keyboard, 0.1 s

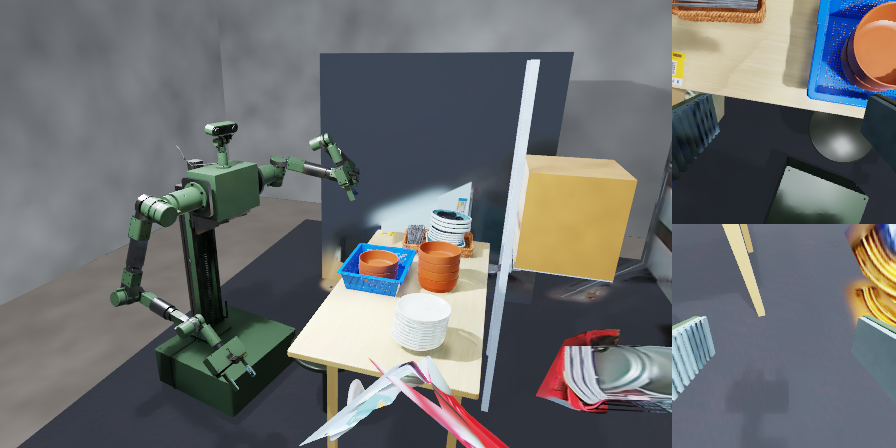R -347 1124 1358, 63 68 -36, -52 3 -85, 86. L 81 576 1974, 41 91 -7, -18 0 -98, 86. Base. Head 0 10. Camera 888, 0 34 94, 100 0 0

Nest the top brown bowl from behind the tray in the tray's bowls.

B 5 0 -0.5
